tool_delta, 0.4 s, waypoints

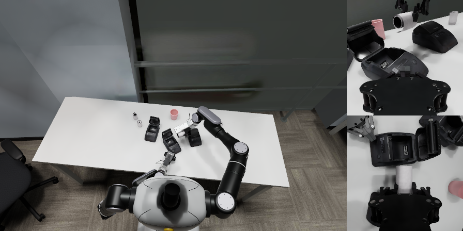R 105 1240 689, -34 94 5, -42 -20 89, 25. L 30 1303 576, 37 28 89, 90 14 -42, 0. Camera 1349, 2 83 56, 100 -3 0

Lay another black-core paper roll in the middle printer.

R569493545508507495475 L494502504500501500500
